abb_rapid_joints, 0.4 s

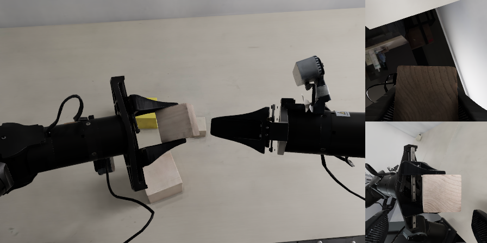R joints 18 60 -42 81 58 -34, 186 -59 332, 24 94 -23, 41 -31 -86, 85. L joints -31 68 -40 -92 44 -50, 207 19 300, 27 -93 -26, 92 17 36, 49. Camera 5 12 705, 45 -2 -89, -5 -100 0
T_ROB_R: MoveAbsJ [18.0,59.6,-42.3,81.0,58.1,-34.4], vmax, fine, tool0;
T_ROB_R: g_MoveTo 85.1;
T_ROB_L: MoveAbsJ [-31.4,68.4,-40.4,-92.1,44.0,-50.2], vmax, fine, tool0;
T_ROB_L: g_MoveTo 49.3;

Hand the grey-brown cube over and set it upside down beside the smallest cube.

T_ROB_R: MoveAbsJ [17.5,60.4,-42.1,81.6,59.5,-34.8], vmax, fine, tool0;
T_ROB_R: g_MoveTo 86.0;
T_ROB_L: MoveAbsJ [-31.5,66.5,-40.2,-92.3,45.0,-50.2], vmax, fine, tool0;
T_ROB_L: g_MoveTo 6.8;
